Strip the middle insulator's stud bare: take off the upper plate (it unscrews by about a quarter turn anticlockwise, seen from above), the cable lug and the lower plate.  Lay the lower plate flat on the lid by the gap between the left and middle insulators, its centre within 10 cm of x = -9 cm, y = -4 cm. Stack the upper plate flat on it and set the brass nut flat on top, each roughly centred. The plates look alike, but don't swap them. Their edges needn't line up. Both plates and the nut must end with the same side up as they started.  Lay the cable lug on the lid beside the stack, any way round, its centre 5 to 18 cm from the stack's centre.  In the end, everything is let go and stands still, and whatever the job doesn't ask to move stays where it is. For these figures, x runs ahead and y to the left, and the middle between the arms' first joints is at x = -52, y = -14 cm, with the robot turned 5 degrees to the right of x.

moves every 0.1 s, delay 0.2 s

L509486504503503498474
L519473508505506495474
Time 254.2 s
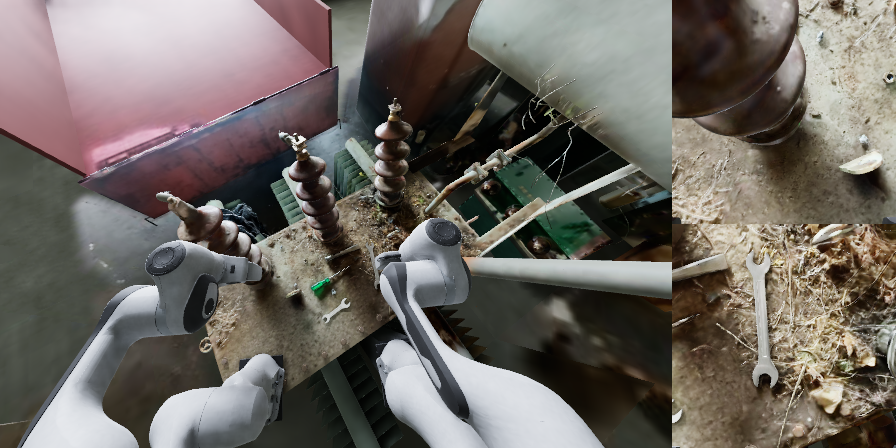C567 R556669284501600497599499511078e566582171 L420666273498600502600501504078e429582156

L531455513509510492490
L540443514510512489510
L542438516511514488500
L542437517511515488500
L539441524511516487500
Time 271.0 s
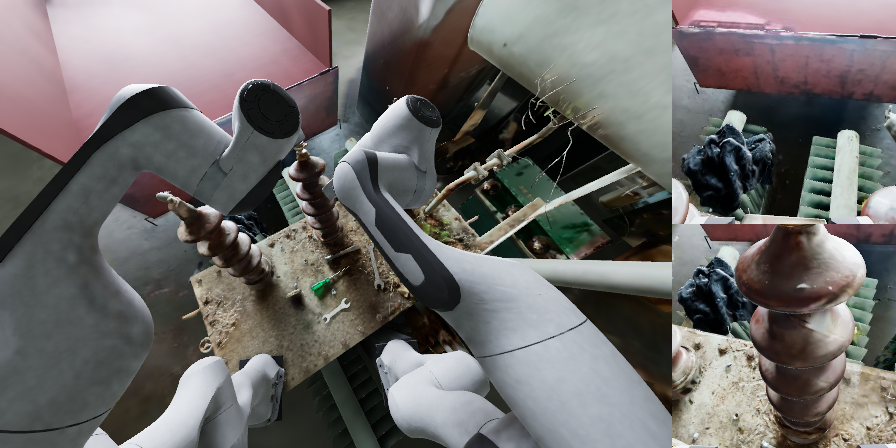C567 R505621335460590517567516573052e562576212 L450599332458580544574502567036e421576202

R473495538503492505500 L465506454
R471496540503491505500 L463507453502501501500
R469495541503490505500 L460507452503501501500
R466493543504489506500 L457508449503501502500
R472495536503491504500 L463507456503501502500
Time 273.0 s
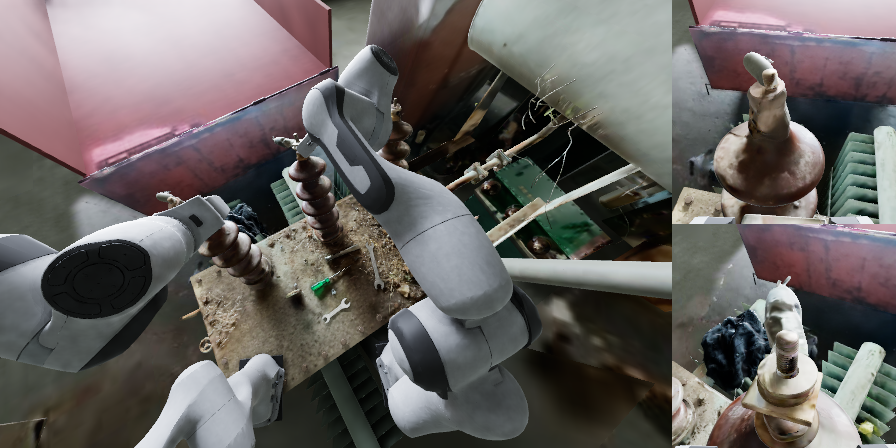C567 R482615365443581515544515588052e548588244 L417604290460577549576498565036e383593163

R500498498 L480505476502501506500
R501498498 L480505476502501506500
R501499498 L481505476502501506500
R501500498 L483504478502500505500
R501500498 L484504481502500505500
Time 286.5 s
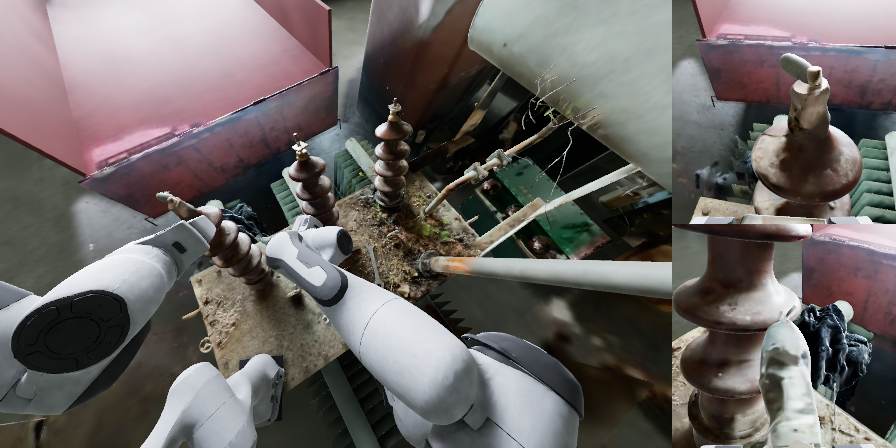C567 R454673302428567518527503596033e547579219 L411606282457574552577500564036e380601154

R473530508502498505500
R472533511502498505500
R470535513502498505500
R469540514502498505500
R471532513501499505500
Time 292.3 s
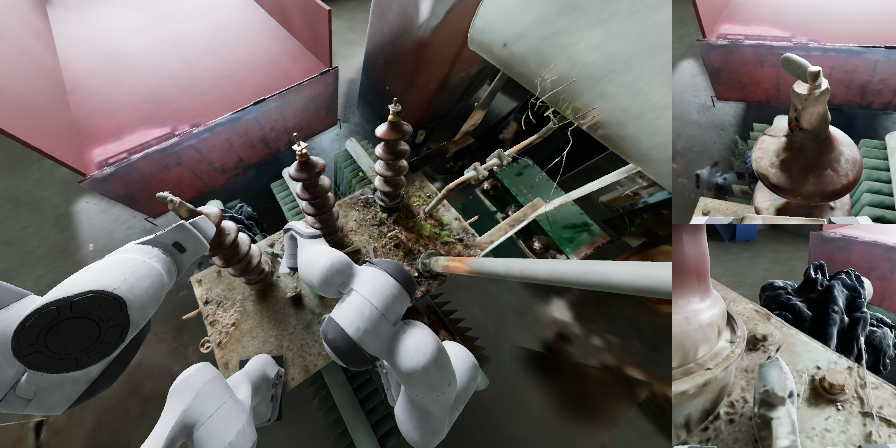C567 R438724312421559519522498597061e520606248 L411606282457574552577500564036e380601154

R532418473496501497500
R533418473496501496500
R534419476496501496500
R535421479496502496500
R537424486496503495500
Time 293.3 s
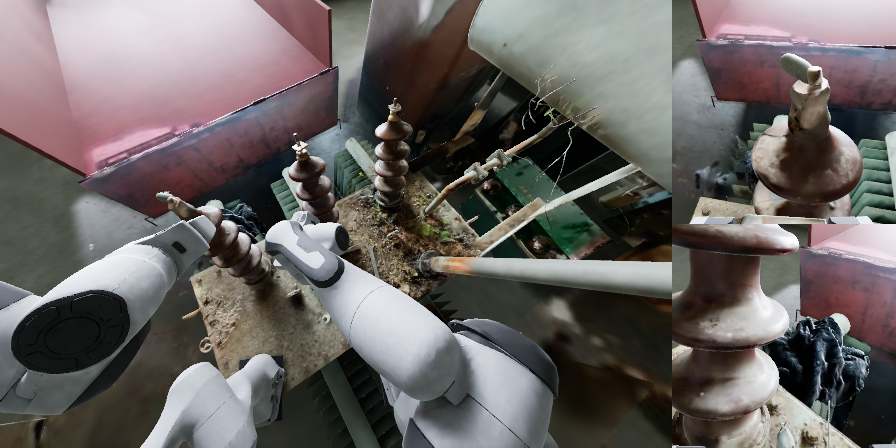C567 R453666308426564520529503596061e547580220 L411606282457574552577500564036e380601154

R544443526494509492500
R543446531494509492500
R539447537494510492500
R536448540494510491500
R535449543494510491500
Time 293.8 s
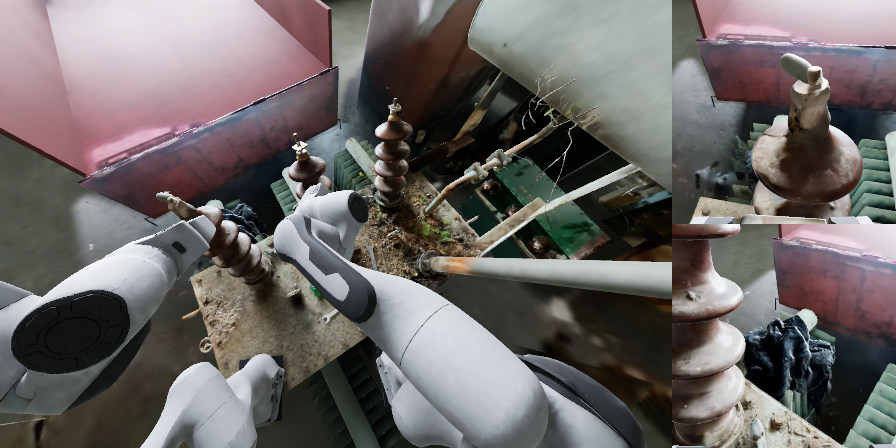C567 R465645319433570524538505592061e556577212 L411606282457574552577500564036e380601154

R534449545494511491500
R533449546494511491500
R532451549493511490500
R529453554493512490500
R526456558493512489500
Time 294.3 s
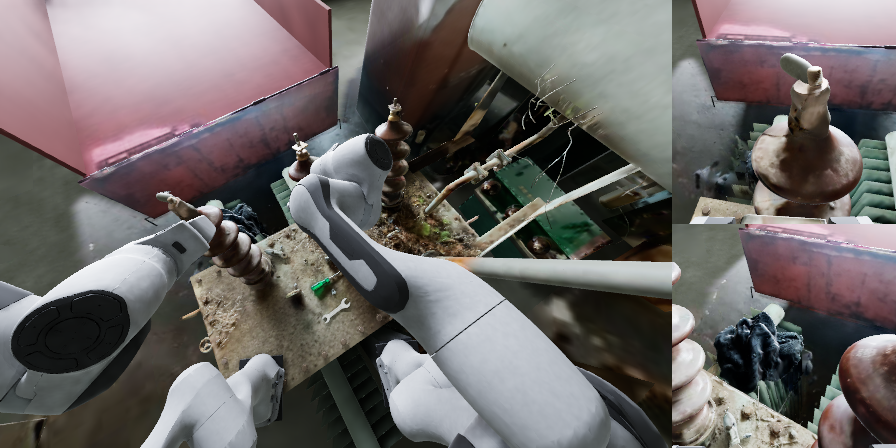C567 R479621335442577526549508587061e557577215 L411606282457574552577500564036e380601154

R514468560493512489500
R504480560494512490500
R497492549495510491500
R487505544496509492500
R481513540496509492500
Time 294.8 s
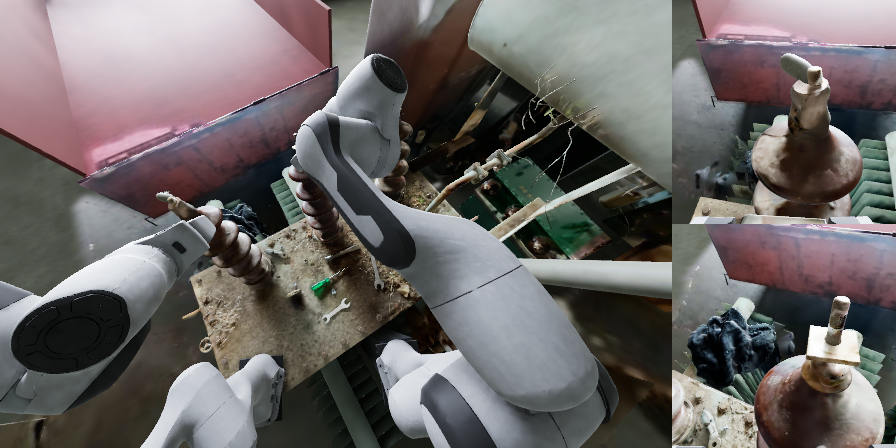C567 R484608352452584526559509580061e553581228 L411606282457574552577500564036e380601154

R483512531497508493500
R480513528498507494500
R482513525499507495500
R487509520499506495500
R491509517499506495500
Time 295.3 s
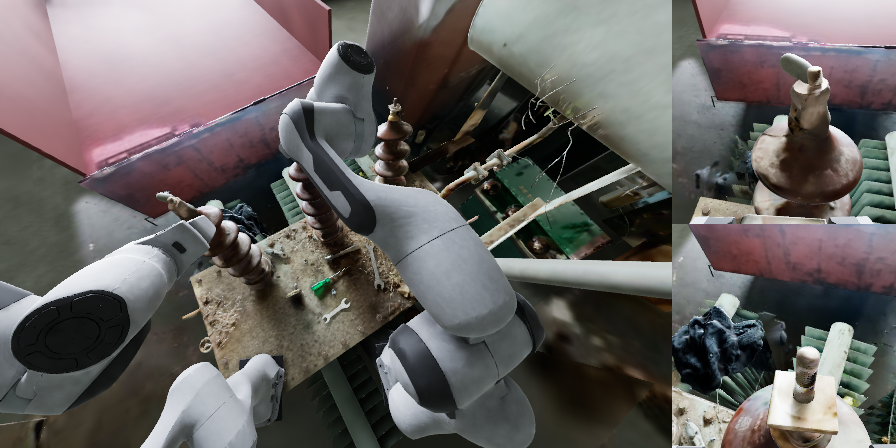C567 R476614363457587525563509577061e546587241 L411606282457574552577500564036e380601154

R494509514500506496500
R498505511500505496500
R500506509500505496500
R500506509501505496500
R500506508501505497500
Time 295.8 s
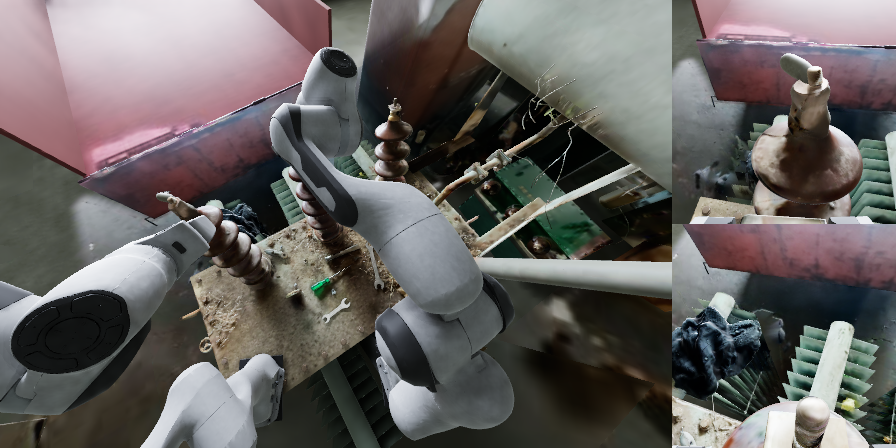C567 R472618366458588524564510576061e543591246 L411606282457574552577500564036e380601154

R501504507501505497500
R501504508501505497500
R501504509502505497500
R500505509502505497500
R499506509502505497500
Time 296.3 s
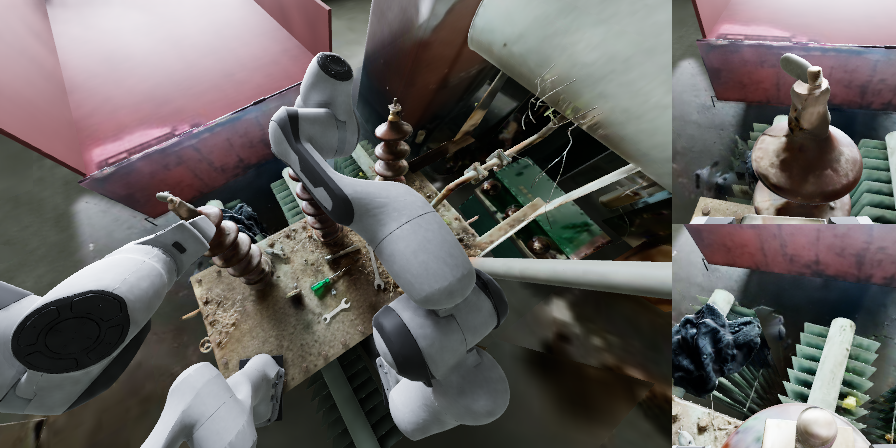C567 R471621367459588523564510576061e542592247 L411606282457574552577500564036e380601154

R500504509502505497500
R501502508502505498500
R503499507502505498500
R503498507502505498500
R504497506502504498500
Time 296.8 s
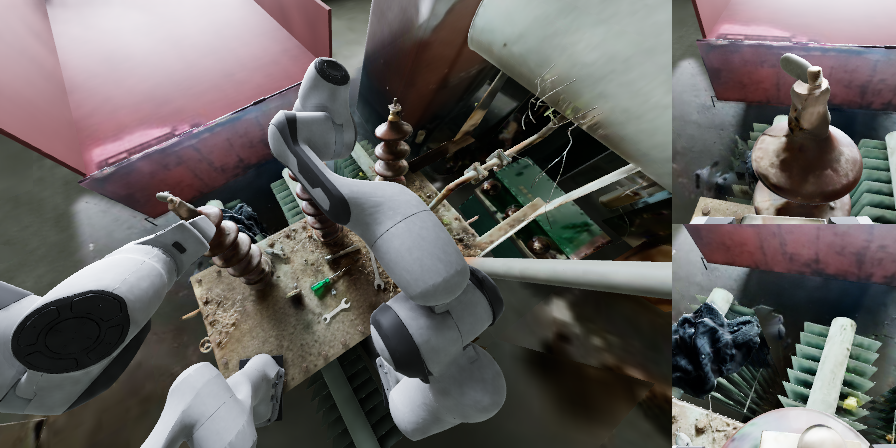C567 R470623368459588523564510576061e542593248 L411606282457574552577500564036e380601154

R504497506502504498500
R503498505502504498500
R503499504501503498500
R502500503
R502500502
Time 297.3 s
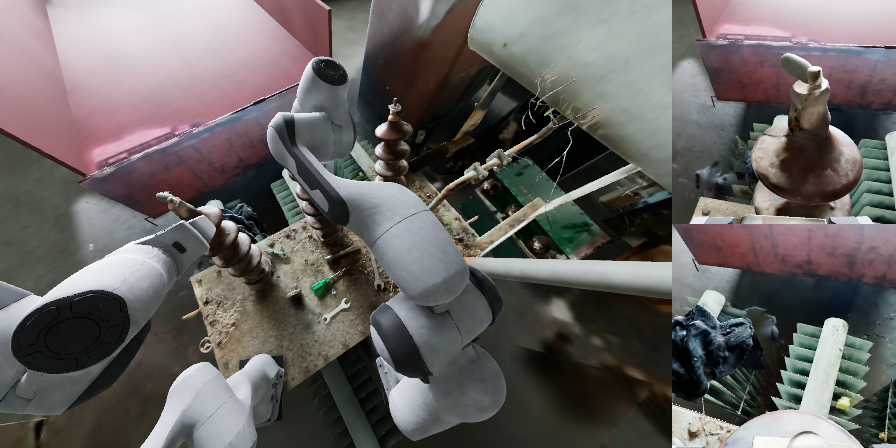C567 R471622369462589526567507574061e542593248 L411606282457574552577500564036e380601154

R501500502
R501501501
hold
hold
hold
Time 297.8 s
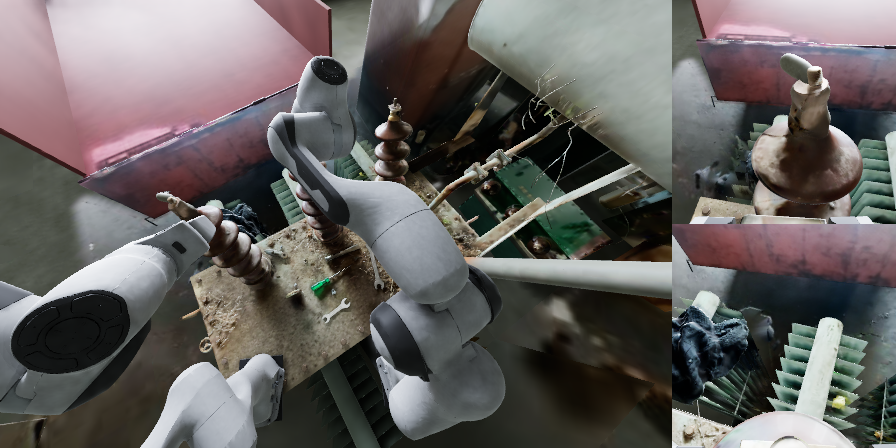C567 R471622370462589527568507573061e542593248 L411606282457574552577500564036e380601154

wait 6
R500500499500499500495
R500499499500500500495
R500499499500500500493
R500499499500500500493
R500500499500500500495
R500500499500500500493
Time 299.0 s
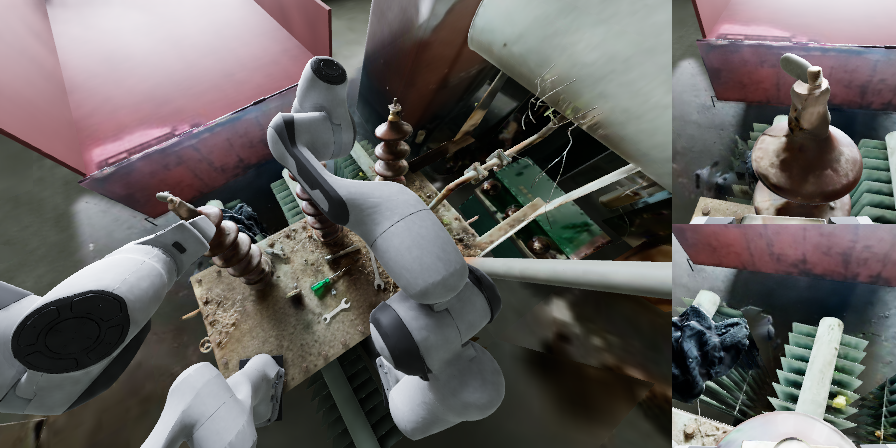C567 R471622370463589526568507573045e542593249 L411606282457574552577500564036e380601154

R500500499500500500493
R500500499500500500493
R500501498499499500493
R500501499500500500495
R500501499500500500495
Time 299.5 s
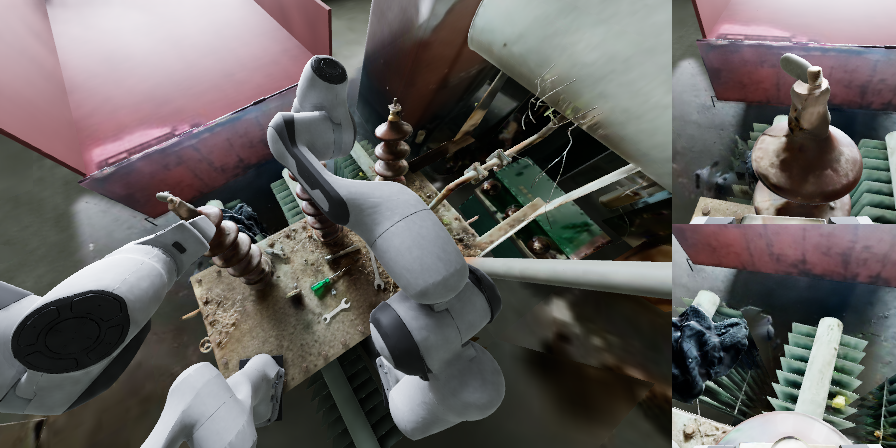C567 R471622370463589526568507573038e542593249 L411606282457574552577500564036e380601154

R500501499500500500507
hold
hold
hold
R499496501501500501500
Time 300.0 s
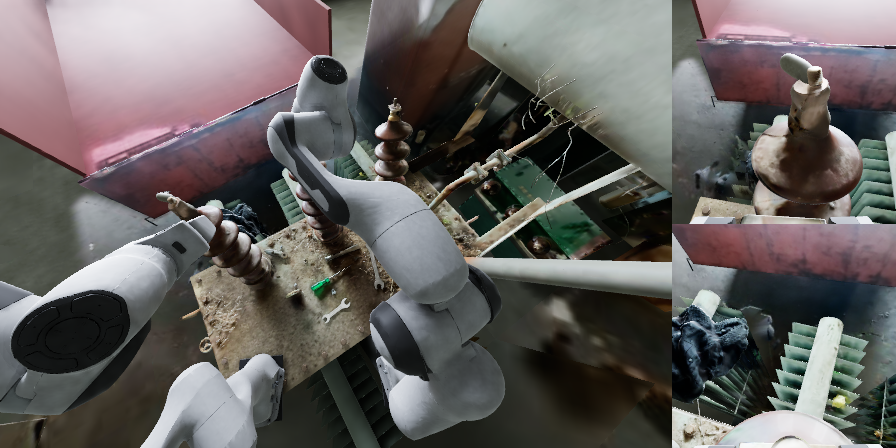C567 R471622370463589527568507573038e541594249 L411606282457574552577500564036e380601154

R498492502
R497486504
R496480505
R495475506
R495473507
R495473507
R495472508
R494472507
R494472507
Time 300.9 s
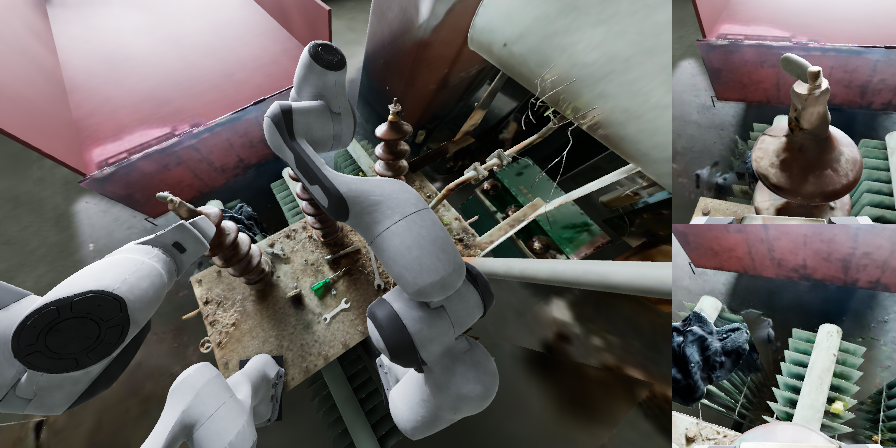C567 R470616371462589527567506574038e540596251 L411606282457574552577500564036e380601154

R494474499501500501500
R494476491
R495482476501497502500
R496487463501495502500
R499491461501495502500
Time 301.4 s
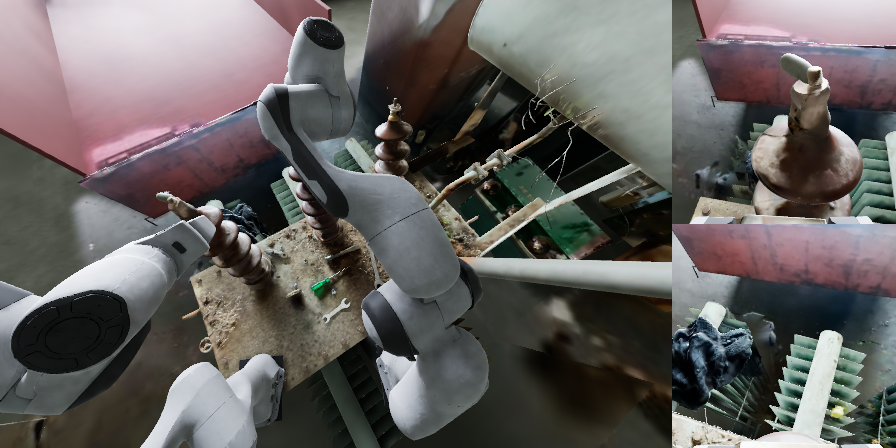C567 R468608370461588527566506575038e540597252 L411606282457574552577500564036e380601154

R501493454502493503500
R503495449502492503500
R504497445502491504500
R504499455502493504500
R504504455502493505500
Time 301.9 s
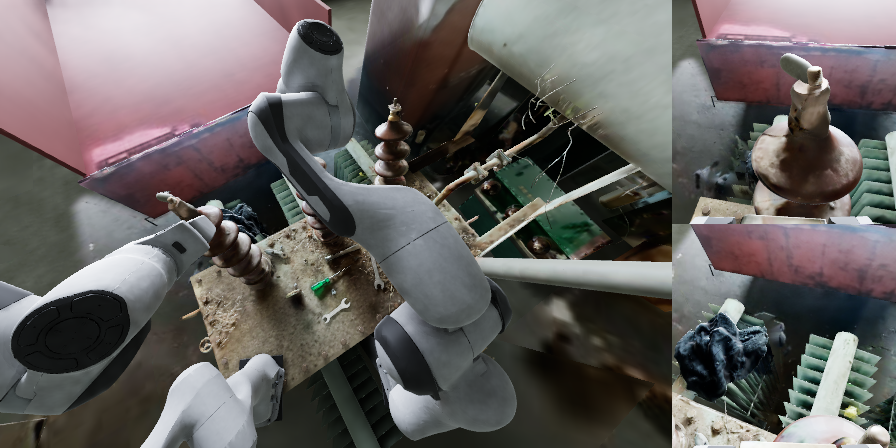C567 R466605356458587525560506580038e544589241 L411606282457574552577500564036e380601154

R502510454502492505500
R501514450503491505500
R502512459502493505500
R502517460503493505500
R501522462503492505500
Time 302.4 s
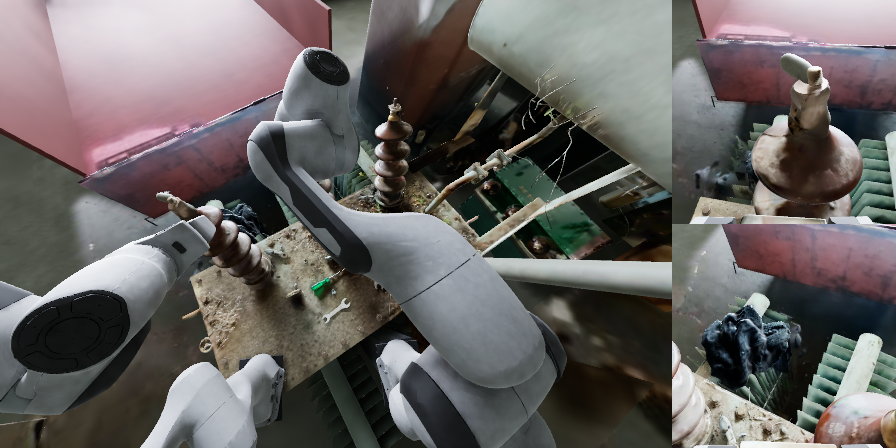C567 R465608341454586522553507585038e549581229 L411606282457574552577500564036e380601154

R500528460503492505500
R501523468503494505500
R501526469503494505500
R500529471503494505500
R499534470503493505500
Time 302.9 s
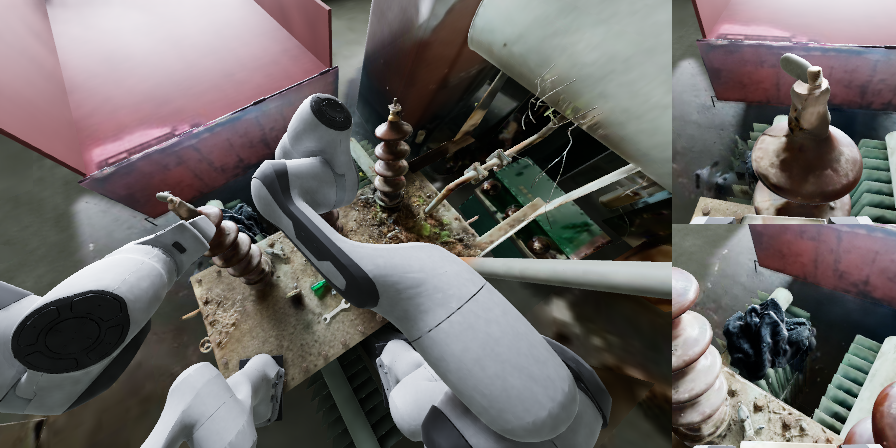C567 R463617330449584519545507589038e553578220 L411606282457574552577500564036e380601154

R500528475503495505500
R500529475503495505500
R500530474503495505500
R500533471504494505500
R501526476503496504500
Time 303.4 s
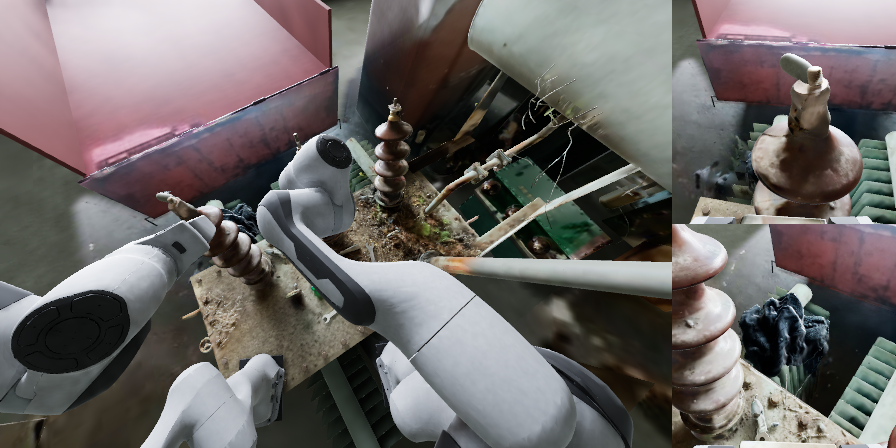C567 R461629322445582516537507593038e554577215 L411606282457574552577500564036e380601154

R501528476503496504500
R501529476503496505500
R500534475504495505500
R501527480504496504500
R501529480504496504500
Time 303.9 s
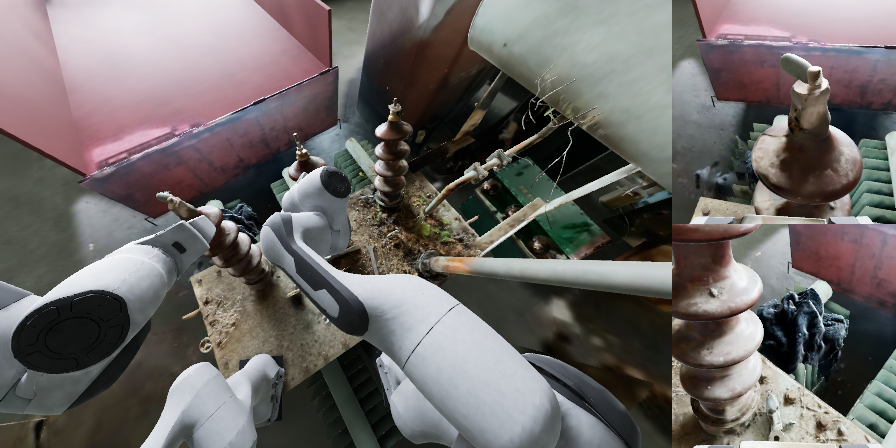C567 R459642313442580513530507595038e555577213 L411606282457574552577500564036e380601154

R500531481503496505500
R499536480504495505500
R500529485503497503500
R498533487503497503500
R496536490503497503500
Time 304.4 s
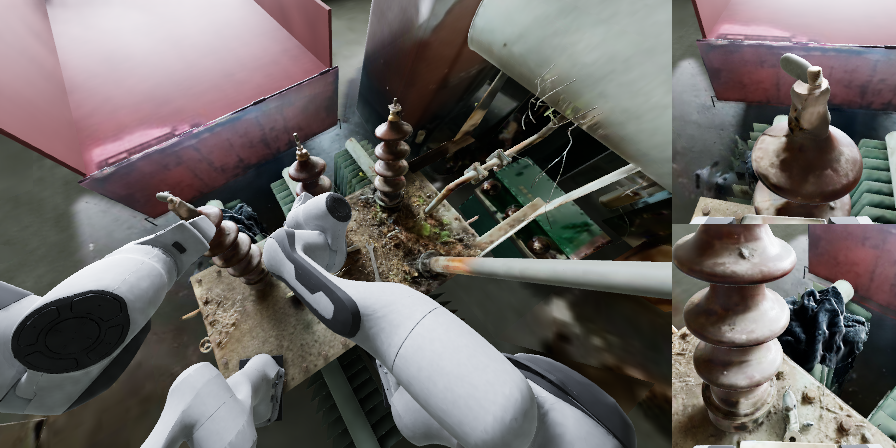C567 R458655306438578510523506597038e554577213 L411606282457574552577500564036e380601154

R494543491504497503500
R495537495503498502500
R494540496503498502500
R493542498503498502500
R493546498503497502500
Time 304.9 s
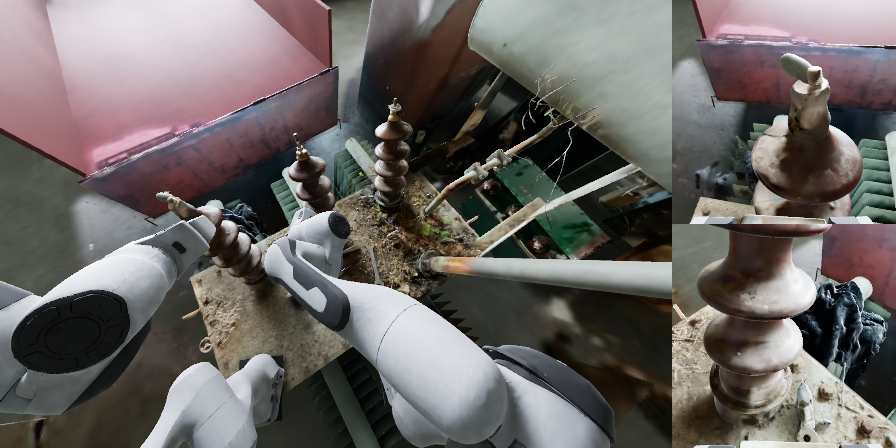C567 R456667301436576508518505598038e551578215 L411606282457574552577500564036e380601154

R495539499503498501500
R495541501503499501500
R493542503503499502500
R491546504503499502500
R492537506503499501500
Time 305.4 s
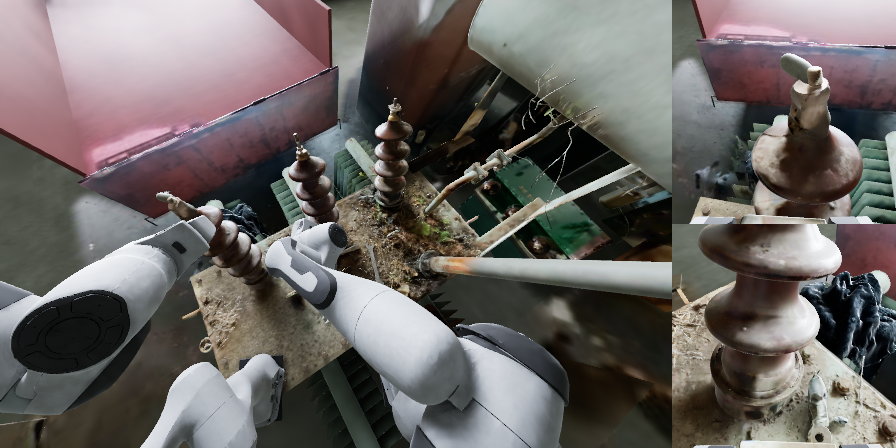C567 R455682298434575506513504599038e545580222 L411606282457574552577500564036e380601154

R490540509
R488541511503500501500
R487546512503499502500
R490539511503500501500
R490542512503500501500
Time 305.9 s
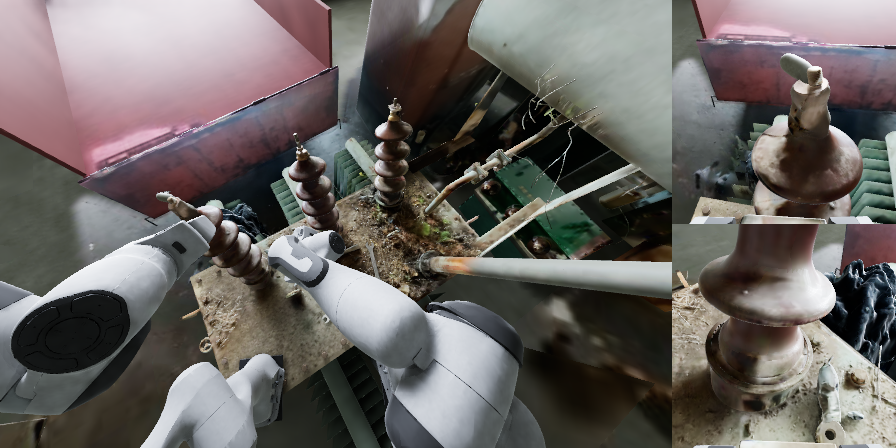C567 R452696297433574504509503600038e539585229 L411606282457574552577500564036e380601154

R490544513503500501500
R489547513503500501500
R491539512
R491542512502500501500
R490544512
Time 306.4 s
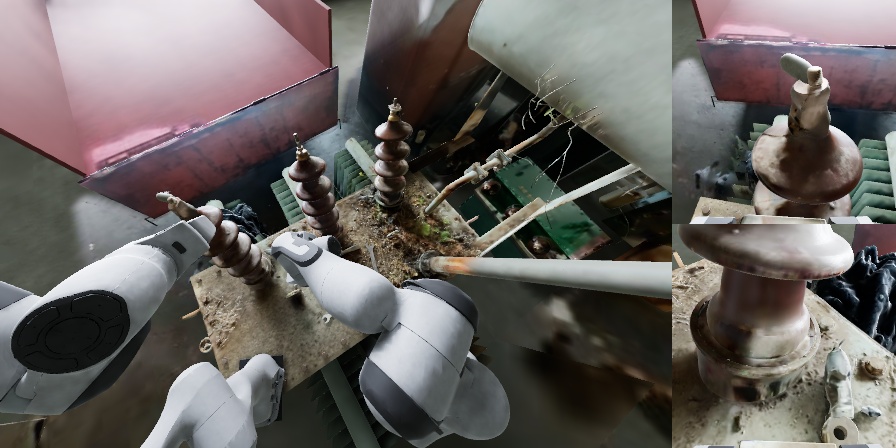C567 R450711298432573502506502600038e532591238 L411606282457574552577500564036e380601154

R491539512503500501500
R493536511
R494533511
R495529510
R497527510
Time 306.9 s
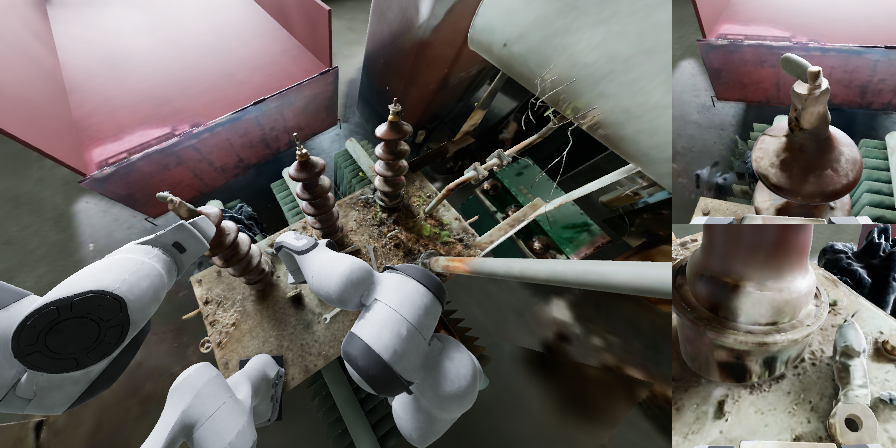C567 R447724299431573501503502600038e526599246 L411606282457574552577500564036e380601154

R498526510
R498525509
R499521510
R499518509
R499516509
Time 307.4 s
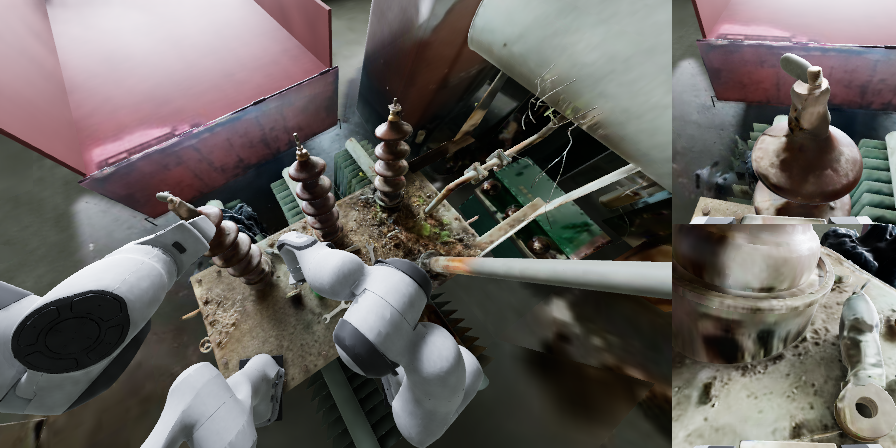C567 R447732299431573501503502600038e523604250 L411606282457574552577500564036e380601154

R499515509
R499514508
R499512508
R499512508
R499512508
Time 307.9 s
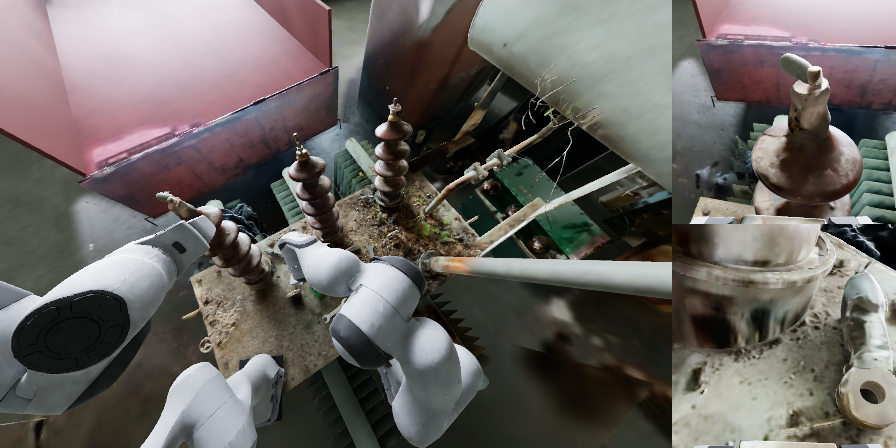C567 R447736299432573501503501600038e522607252 L411606282457574552577500564036e380601154

R499510507
R499508507
R499506507
R499505507
R499505507
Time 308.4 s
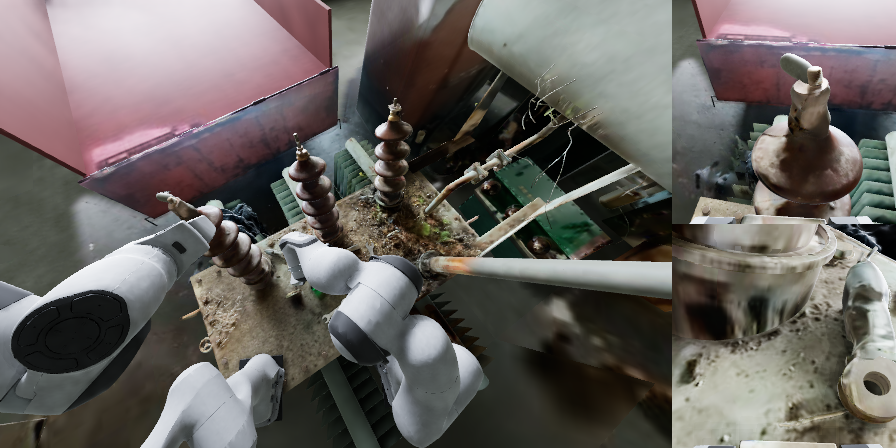C567 R447737299431573501503502600038e521608252 L411606282457574552577500564036e380601154

R499505507
R499505506
R499504504
R499503502
hold
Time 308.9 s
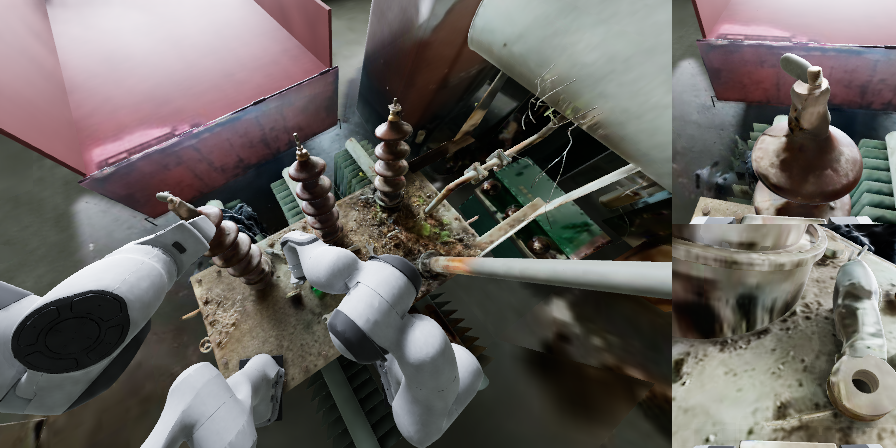C567 R447738301431572503505500600038e521609253 L411606282457574552577500564036e380601154

hold
hold
hold
hold
R501498499500500500515
R501498499500500500515
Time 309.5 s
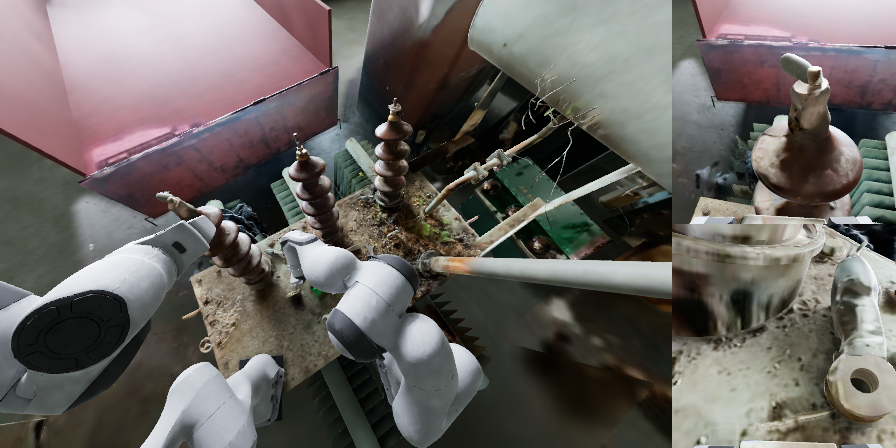C567 R446739301431572504505500600038e520610253 L411606282457574552577500564036e380601154

R501498499500500500511
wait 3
R505487499
R509475499
R514465498 L507513497499499499490
R520459496 L514526495
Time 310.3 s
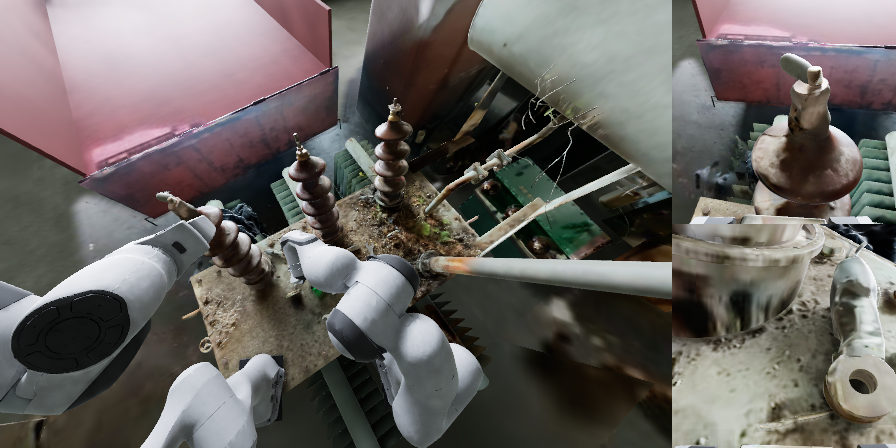C567 R446738302431572504505499600052e521608252 L411606282457574552577500564036e380601153

R520465494 L515528495
R528471490497500499500 L520535494
R535477487497500498500 L522538493501498498490
R541480485496499498500 L525542493502498498490
R547481484496499498500 L526544492502498497490
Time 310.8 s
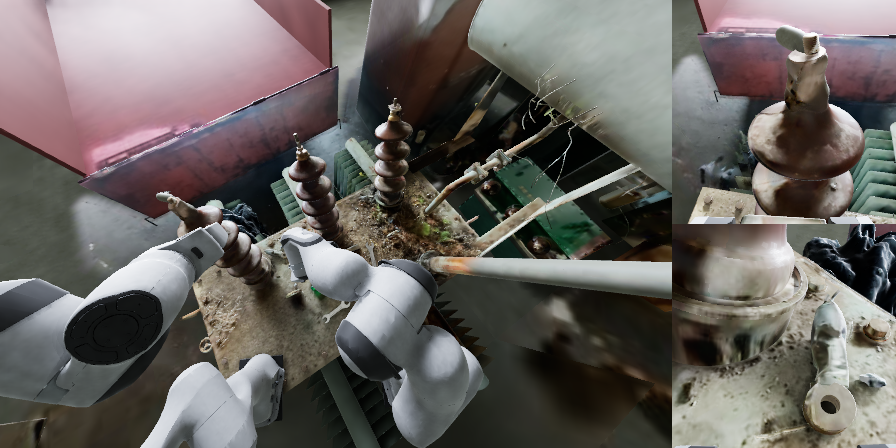C567 R450727302430571507506497600052e526601248 L414614281456575549576502564036e380601153

R551479483496500498500 L526544492502498497490
R553479481496500498500 L526544493502498497490
R542482483497500498500 L520532495502498497490
R542482482497500498500 L520532495502498498490
R543482482497500498500 L521533496502498497490
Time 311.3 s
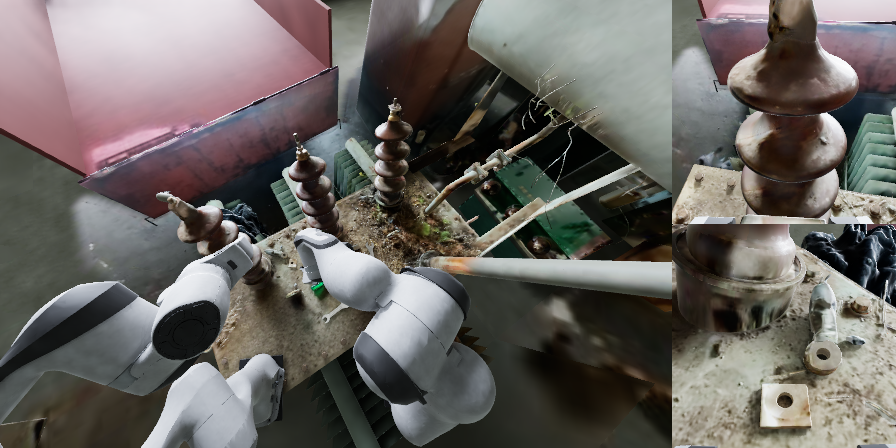C567 R466721299432573507508498600052e534592242 L423631278456576548575502566036e381600153

R548481482497499498500 L524538495502499497490
R540484484496499498500 L520531496502499498490
R542482485496500498500 L521533497501499498490
R544481486496501498500 L521535498501498498490
R548479485497501497500 L524539499501498497490
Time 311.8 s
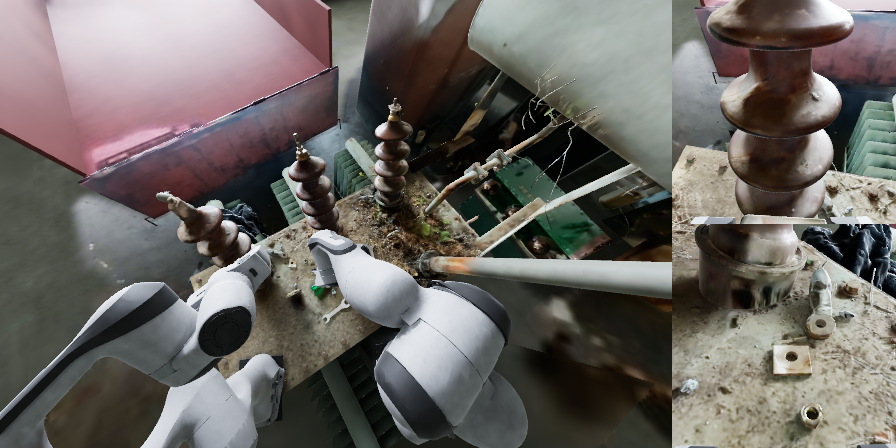C567 R479716296433574508509498600052e541586235 L429642276456576547575502566036e383598154

R540483487497501498500 L520532499502498498490
R541481487497501498500 L520534500502499498490
R543480488497501497500 L521535501502499498490e511484518
R548479489496501496500 L522540502502499498490e513481523
R539482490497501497500 L518532503
